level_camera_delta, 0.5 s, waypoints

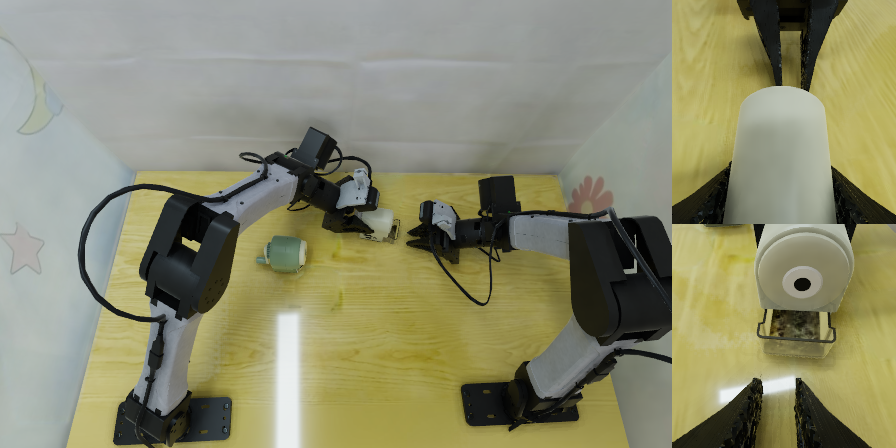R 163 788 323, -83 54 13, 17 3 98, 22. L 71 759 352, 81 56 -19, -21 -3 -98, 49. Camera 807, 0 91 41, 100 0 0

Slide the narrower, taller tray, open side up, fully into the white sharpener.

R472501512500504496499 L500500500500500500455
